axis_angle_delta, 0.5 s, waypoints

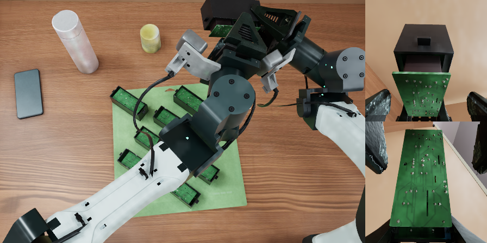R 430 -86 368, 48 83 29, -4 -31 95, 40. L 387 -50 383, 98 -19 -1, -5 -32 95, 68. Camera 45 49 863, 35 -1 -94, -2 -100 1

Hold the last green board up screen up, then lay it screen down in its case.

right position: 0.0 0.0 0.0; rotation: 0.75 0.64 0.18 0.3; gripper: 2.9
left position: 0.2 -0.2 -0.5; rotation: 0.66 0.48 -0.58 1.3; gripper: 6.4
